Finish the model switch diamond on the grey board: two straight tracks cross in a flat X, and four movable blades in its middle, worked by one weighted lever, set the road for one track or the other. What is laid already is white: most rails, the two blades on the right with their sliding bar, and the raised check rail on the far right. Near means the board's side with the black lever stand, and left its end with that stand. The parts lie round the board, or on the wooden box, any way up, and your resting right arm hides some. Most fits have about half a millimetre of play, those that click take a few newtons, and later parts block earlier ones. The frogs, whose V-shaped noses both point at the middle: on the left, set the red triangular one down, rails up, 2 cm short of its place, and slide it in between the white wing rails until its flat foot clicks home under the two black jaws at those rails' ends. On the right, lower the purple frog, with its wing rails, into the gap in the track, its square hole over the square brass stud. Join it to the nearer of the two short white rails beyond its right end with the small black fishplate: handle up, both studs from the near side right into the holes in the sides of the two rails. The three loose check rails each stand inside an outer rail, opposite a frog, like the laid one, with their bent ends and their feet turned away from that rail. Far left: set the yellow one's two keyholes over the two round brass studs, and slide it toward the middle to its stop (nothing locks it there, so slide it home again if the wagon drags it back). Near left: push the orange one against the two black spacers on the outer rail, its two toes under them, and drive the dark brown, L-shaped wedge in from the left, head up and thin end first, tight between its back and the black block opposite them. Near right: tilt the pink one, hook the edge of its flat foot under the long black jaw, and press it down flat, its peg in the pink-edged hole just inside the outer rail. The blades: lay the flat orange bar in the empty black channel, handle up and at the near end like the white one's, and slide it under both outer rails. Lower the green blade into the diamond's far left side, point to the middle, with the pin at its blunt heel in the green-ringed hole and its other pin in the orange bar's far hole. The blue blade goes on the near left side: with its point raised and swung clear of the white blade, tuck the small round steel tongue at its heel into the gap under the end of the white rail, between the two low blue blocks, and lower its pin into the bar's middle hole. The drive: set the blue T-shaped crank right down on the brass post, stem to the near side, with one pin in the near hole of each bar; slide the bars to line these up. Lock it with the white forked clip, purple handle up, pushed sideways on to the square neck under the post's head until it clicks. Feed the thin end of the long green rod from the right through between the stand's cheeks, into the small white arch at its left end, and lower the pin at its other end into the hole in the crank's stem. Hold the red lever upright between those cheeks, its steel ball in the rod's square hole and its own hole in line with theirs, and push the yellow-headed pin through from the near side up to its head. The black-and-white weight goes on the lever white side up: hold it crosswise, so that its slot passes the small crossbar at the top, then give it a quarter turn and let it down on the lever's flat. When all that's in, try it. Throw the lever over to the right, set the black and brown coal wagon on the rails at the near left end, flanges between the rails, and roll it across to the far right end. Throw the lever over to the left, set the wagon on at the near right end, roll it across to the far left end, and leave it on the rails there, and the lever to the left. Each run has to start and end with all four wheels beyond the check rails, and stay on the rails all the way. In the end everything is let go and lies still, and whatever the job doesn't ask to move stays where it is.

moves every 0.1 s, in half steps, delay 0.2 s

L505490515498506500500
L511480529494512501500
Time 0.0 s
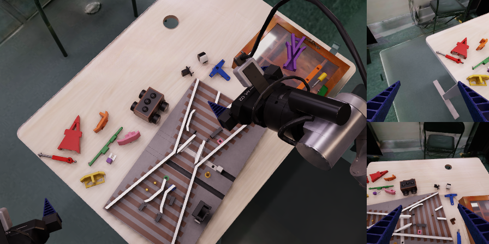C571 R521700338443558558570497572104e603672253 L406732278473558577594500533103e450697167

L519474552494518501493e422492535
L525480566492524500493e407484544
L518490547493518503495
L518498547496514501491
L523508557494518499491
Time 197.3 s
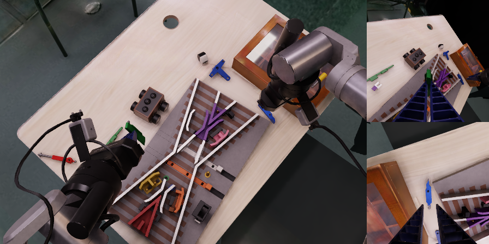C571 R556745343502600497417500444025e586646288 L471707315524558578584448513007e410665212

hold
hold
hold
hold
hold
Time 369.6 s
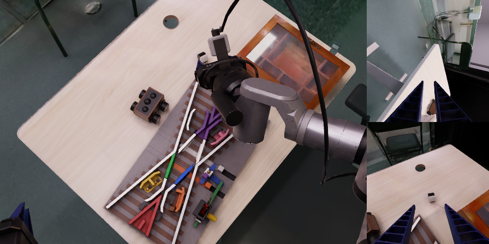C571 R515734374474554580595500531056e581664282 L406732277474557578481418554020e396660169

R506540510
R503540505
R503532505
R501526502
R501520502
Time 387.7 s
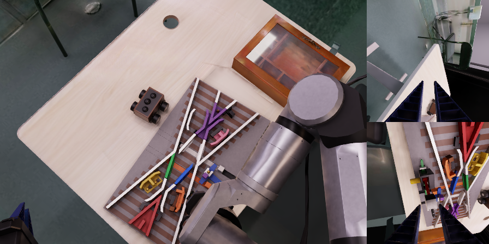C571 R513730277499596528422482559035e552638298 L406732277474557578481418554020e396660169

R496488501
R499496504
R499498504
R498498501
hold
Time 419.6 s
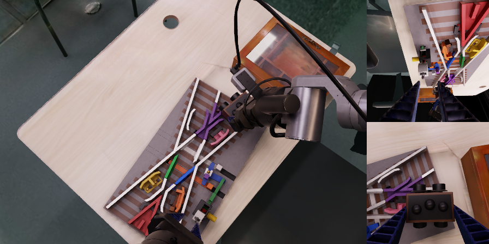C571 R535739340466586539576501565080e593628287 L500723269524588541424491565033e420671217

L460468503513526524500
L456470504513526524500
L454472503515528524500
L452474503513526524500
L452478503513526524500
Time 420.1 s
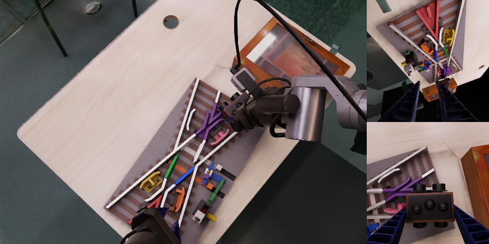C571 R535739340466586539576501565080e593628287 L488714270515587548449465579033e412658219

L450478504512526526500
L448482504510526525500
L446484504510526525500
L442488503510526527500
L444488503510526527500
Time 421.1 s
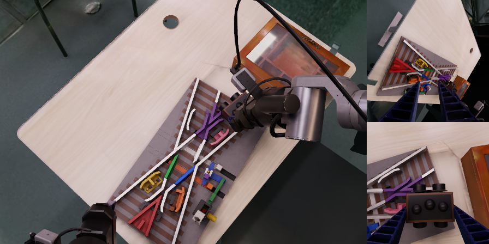C571 R535739340466586539576501565080e593628287 L459707273500580560509441580033e397638208

L439504504506524528500
L437508504505522530500
L437510506505522530500
L439514504503522530500
L437514504503520530500
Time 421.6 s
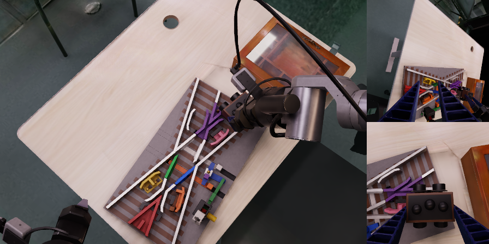C571 R535739340466586539576501565080e593628287 L443708274493575565542443571033e392632199

L440518502503520530500
L442520503503520531500
L444526501501520531500
L446528502501520531500
L446530502501518531500
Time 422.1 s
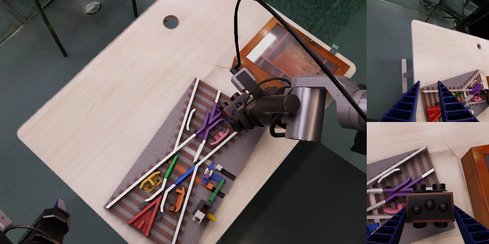C571 R535739340466586539576501565080e593628287 L428711276485569571569456558033e390630193

L449534500501518531500
L453536499500518533500
L455540498498518533500
L461542499498518533500
L464542498498516533500
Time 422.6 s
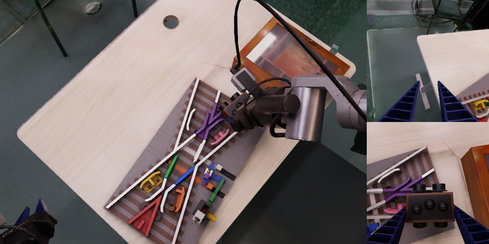C571 R535739340466586539576501565080e593628287 L416718277478562575588479543033e390633191

L479530495497510520500e500532490
L484526496498504510500e500530484
L487524501499502504500
L488528499499504504500
L492522500501504504500
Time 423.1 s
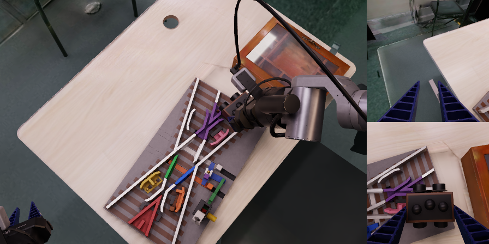C571 R535739340466586539576501565080e593628287 L409726277474559576593495536033e390639190

L493522496499502504500
L494518499
L494518499499502504500
L496518499e502520490
L495518497497502503500e502520490
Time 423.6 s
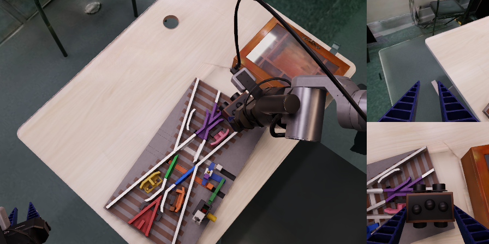C571 R535739340466586539576501565080e593628287 L407729278473557578594498534033e391642190

L496510499
L502504500
L504504501
L504504501
L504502501
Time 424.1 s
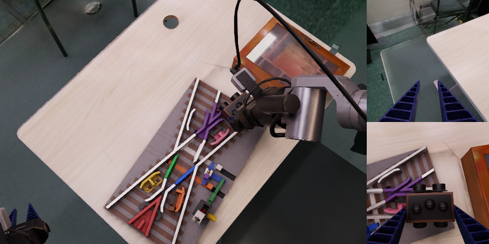C571 R535739340466586539576501565080e593629287 L406732277473558577594500533033e391644189

L504502499
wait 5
R500506500
R500510502
R498514500
R499514498
R499512498
R498508500
R498506500
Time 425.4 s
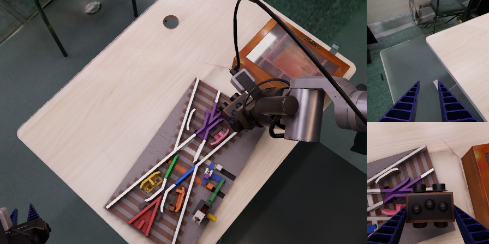C571 R535741341467586539576500565080e593630287 L406732277473558577594500533033e391644189

R499506498
R499508496
R499508498
R499506498
R499506498
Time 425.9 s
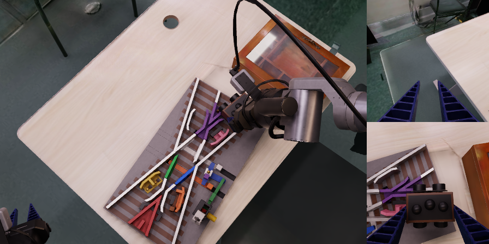C571 R535742341466586539576500565080e592631288 L406732277473558577594500533033e391644189

R499506498
R499506498
R500506498
R499506498
R499506498
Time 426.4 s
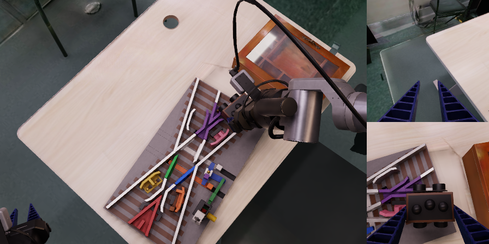C571 R535743341466586539576500565080e592631288 L406732277473558577594500533033e391644189

R499506498
R500500500
hold
hold
hold
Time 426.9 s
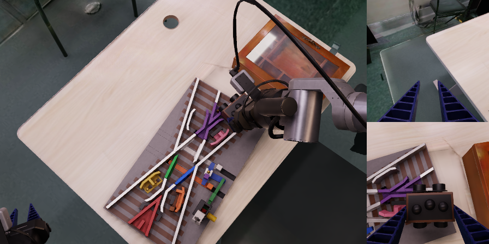C571 R535743341466586539576500565080e592631288 L406732277473558577594500533033e391644189

hold
R502502500500500500514
R502502500500500500508
R500500500500500500505
hold
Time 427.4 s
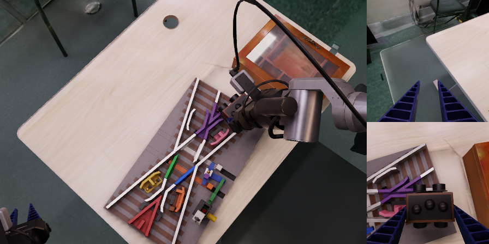C571 R535743341466586539576500565087e592631288 L406732277473558577594500533033e391644189

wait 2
R499502498
R495502495
R490500491
R487502487
R482502481
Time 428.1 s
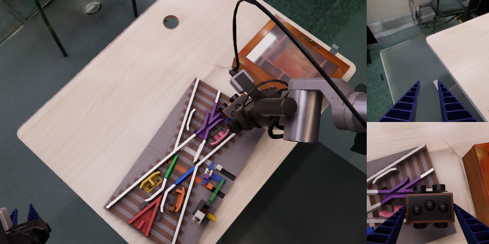C571 R534743341466586539576500565087e592632288 L406732277473558577594500533033e391644189

R476502478
R469502474
R466502471
R459502464
R454502458
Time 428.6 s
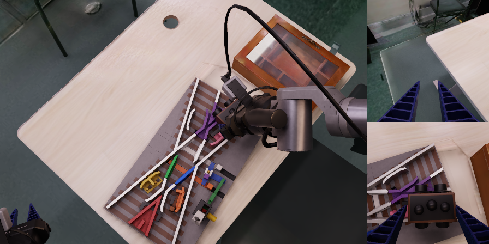C571 R528743336467586539576500565087e591634288 L406732277473558577594500533033e391644189

R451502455
R452502458
R452500458
R452500458
R452500460
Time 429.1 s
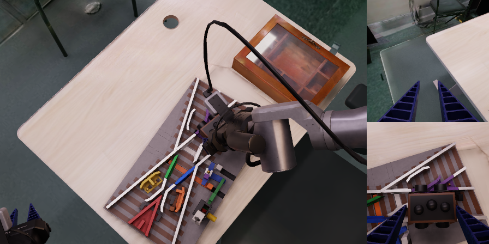C571 R517743326467586539576500565087e588639289 L406732277473558577594500533033e391644189

R454502460
R454502458
R452502458e464518512
R452500458e462518512
R453498462
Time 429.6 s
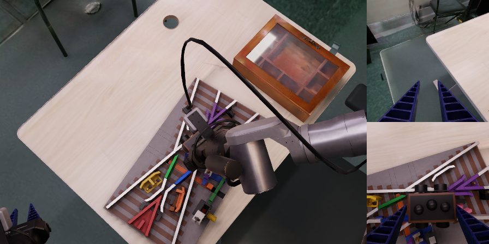C571 R506743316467586539577501564087e582645291 L406732277473558577594500533033e391644189

R454500460
R450498461
R450498461
R451496464
R451496464
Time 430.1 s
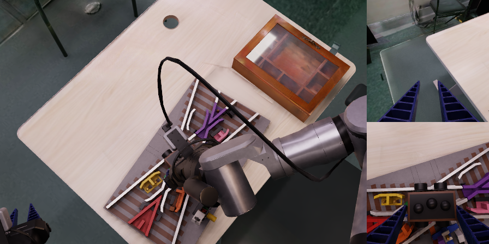C571 R495744306467586539576500565087e573650292 L406732277473558577594500533033e391644189

R450496461
R452498462
R453498464
R453498466
R451498464
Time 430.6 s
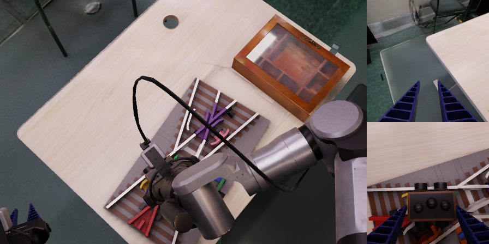C571 R483743296467586539576500565087e561657292 L406732277473558577594500533033e391644189

R451498464
R453498466
R472498481e464502498
R477498484e468500496
R476500480
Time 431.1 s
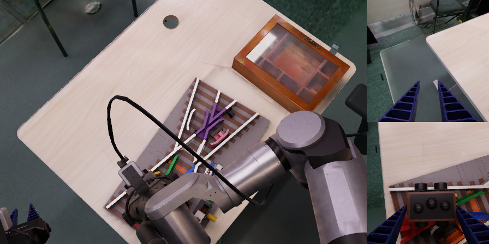C571 R472743288466586539576501565087e550661290 L406732277473558577594500533033e391644189

R476500480
R483500486
R484500488
R484500488
R489500493
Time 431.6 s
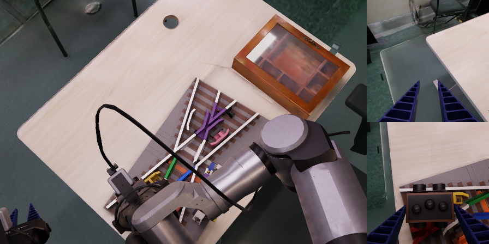C571 R468743283466586539576500565087e544662289 L406732277473558577594500533033e391644189

R491500494
R490500491
R488500491
R489498493
R491498494
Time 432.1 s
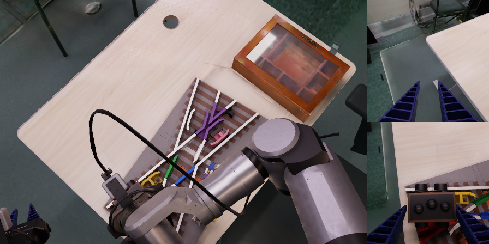C571 R465743281466586539576500565087e541663288 L406732277473558577594500533033e391644189

R495498497
hold
hold
hold
R503486495
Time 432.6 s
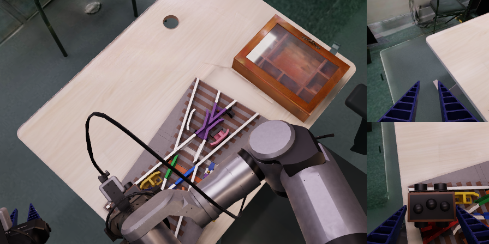C571 R465743280466586539576500565087e540663287 L406732277473558577594500533033e391644189

R509474488
R513458480500500500516
R517450479500500500516
R509468488500500502510
R503490497
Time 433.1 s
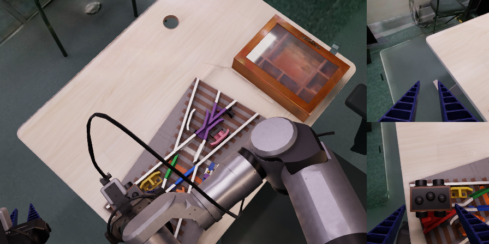C571 R467736277467586539576500565101e540662288 L406732277473558577594500533033e391644189

hold
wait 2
R499500498e500502498
R495498495496498501500e507508497
R490496489491496504500e517514496
R489494487486496505500e526520494
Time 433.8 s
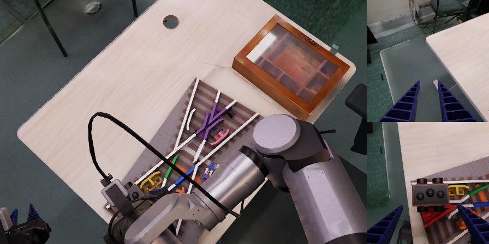C571 R467734276466586538576501565102e542662288 L406732277473558577594500533033e391644189

R486490489482496506500e535526490
R485484494481496512500e544532486
R486478505482498514500e553534484
R490476516482498516500e557534478
R492470533485498519500e564534474
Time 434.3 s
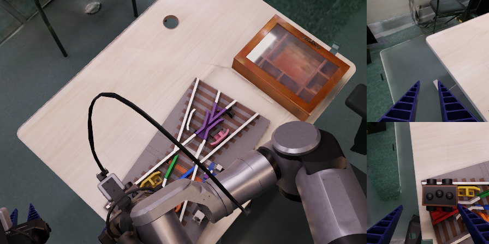C571 R464731275458587524572516568102e551668286 L406732277473558577594500533033e391644189

R506466553491500520500e571532470
R517464566495500521500e574528464
R532464582501502521500e577524461
R549464596508506520500e578520457
R565466606512508517500e579514453
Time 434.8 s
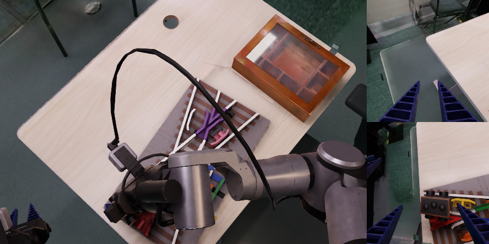C571 R466722289442580518565532569102e568675278 L406732277473558577594500533033e391644189

R583466610518508512500e578508451
R597466609522508509500e576502448
R607466604527508506500e574496448
R615466597529508501500e568490448
R615464587530508497500e561486453
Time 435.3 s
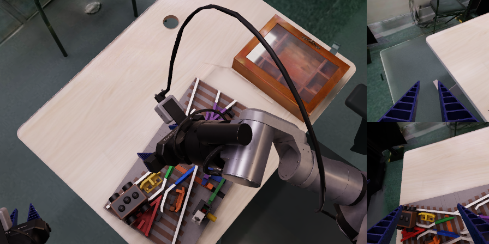C571 R490711319436567537566524572102e588676265 L406732277473558577594500533033e391644189

R611462576528508494500e554484455
R601464559526506494500e547484460
R589466550522504493500e539484466
R574474536518502492500e529484474
R553478527514502493500e521488480
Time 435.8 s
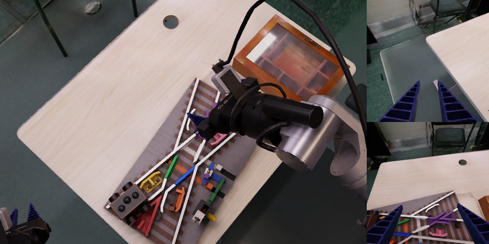C571 R513703335440560553569504572102e599673256 L406732277473558577594500533033e391644189

R532488514507502496500e513492489
R511494505e505498495
hold
hold
hold
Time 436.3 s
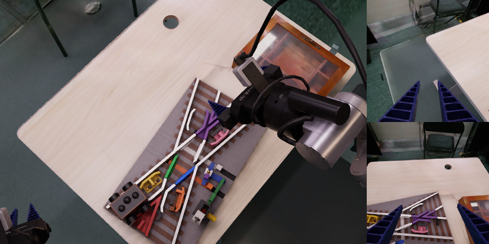C571 R521700339443559558570497571102e603671253 L406732277473558577594500533033e391644189

hold
hold
hold
hold
hold
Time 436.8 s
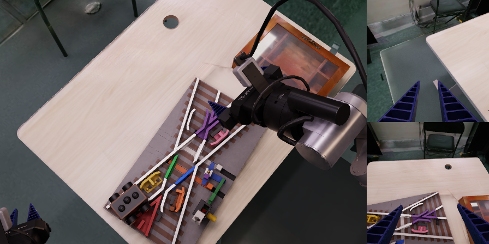C571 R521700339443559558570497572102e603671253 L406732277473558577594500533033e391644189

hold
hold
hold
hold
hold
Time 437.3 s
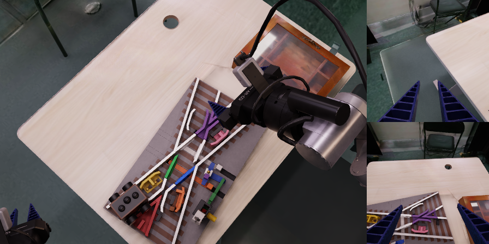C571 R521700338443559558570497572102e603671253 L406732277473558577594500533033e391644189

done
